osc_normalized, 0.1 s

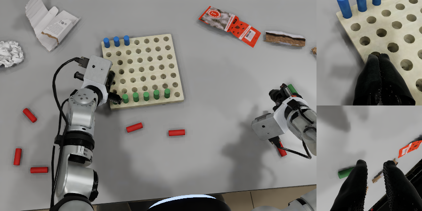R 317 -282 60, 62 5 -78, 65 51 56, 18. L 437 103 23, 71 -36 -60, -46 -89 -1, 0. Camera 7 31 963, 34 -4 -94, -11 -99 0

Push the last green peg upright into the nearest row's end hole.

[-0.006, -0.053, -0.011, 0.085, 0.003, -0.076, 0.57, 0.000, 0.000, 0.000, 0.000, 0.000, 0.000, 1.00]
